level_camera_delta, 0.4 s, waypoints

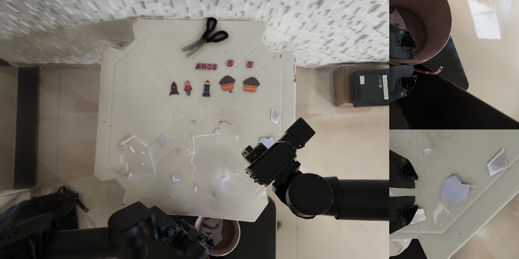R 125 850 -29, -1 100 -1, 67 0 -74, 12. L -17 931 -312, 47 72 -51, -56 -20 -80, 10. Camera 895, -5 100 7, 100 5 0

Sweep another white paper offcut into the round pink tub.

R510501515500509499499 L500500500500500500490
